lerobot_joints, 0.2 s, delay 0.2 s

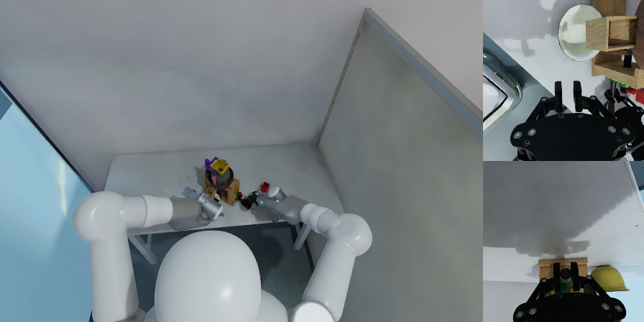R joints 92 32 -126 -71 -93 -15 -19, 572 -98 33, 36 53 -77, -83 55 -1, 13. L joints -126 7 135 -99 136 -37 33, 486 55 135, 45 7 -89, 76 -55 35, 13. Camera -57 -51 1142, 63 -3 -78, -3 -100 1
{"right_j1.pos": 92.4, "right_j2.pos": 32.3, "right_j3.pos": -125.7, "right_j4.pos": -70.8, "right_j5.pos": -93.4, "right_j6.pos": -15.2, "right_j7.pos": -19.0, "right_grip.pos": 19, "left_j1.pos": -125.5, "left_j2.pos": 6.7, "left_j3.pos": 135.4, "left_j4.pos": -98.6, "left_j5.pos": 136.0, "left_j6.pos": -36.7, "left_j7.pos": 33.1, "left_grip.pos": 18}

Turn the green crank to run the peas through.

{"right_j1.pos": 94.2, "right_j2.pos": 34.2, "right_j3.pos": -125.3, "right_j4.pos": -77.2, "right_j5.pos": -92.6, "right_j6.pos": -16.6, "right_j7.pos": -15.0, "right_grip.pos": 0, "left_j1.pos": -125.5, "left_j2.pos": 6.7, "left_j3.pos": 135.4, "left_j4.pos": -98.6, "left_j5.pos": 136.0, "left_j6.pos": -36.7, "left_j7.pos": 33.1, "left_grip.pos": 17}
